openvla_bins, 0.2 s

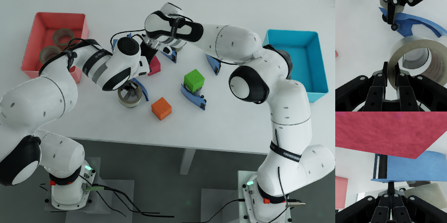R -158 -154 1291, -55 73 40, 69 67 -28, 0. L -192 -101 1224, -21 29 94, 85 53 2, 13. Camera 1195, 1 -40 -92

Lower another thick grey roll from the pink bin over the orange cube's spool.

128 128 128 128 128 128 0 127 128 131 128 128 128 0
